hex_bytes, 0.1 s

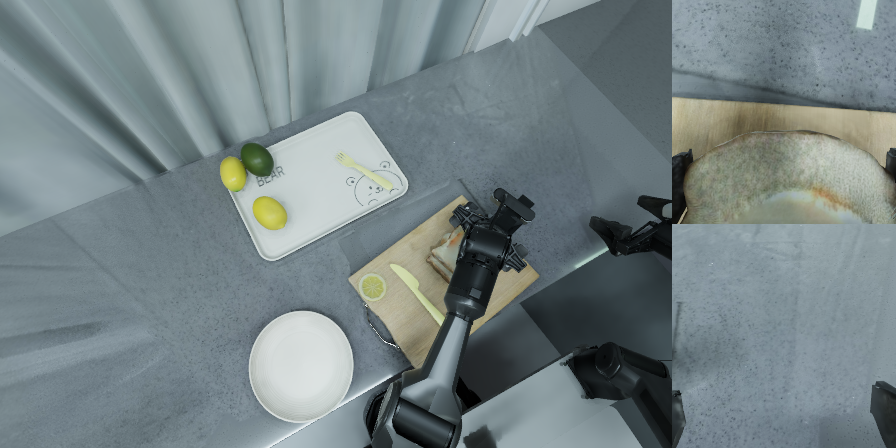R 517 610 251, -31 57 76, 93 0 38, 99. L 305 687 238, 41 82 39, 68 0 -73, 92. Camera 763, 0 94 35, 100 0 0

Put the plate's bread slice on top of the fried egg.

800800800800800800000800800800800800800216
